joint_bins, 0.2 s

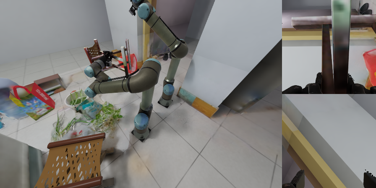R joints -63 -88 -53 -91 20 93, 549 -391 845, 62 -73 -27, 68 34 65, 87. L joints -69 -88 -113 -29 -2 -39, 535 18 542, 34 -94 2, 3 -1 -100, 36. Camera -235 538 915, 44 -55 -71, -78 -62 0

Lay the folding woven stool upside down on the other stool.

128 128 128 128 128 128 255 165 153 115 75 110 118 0
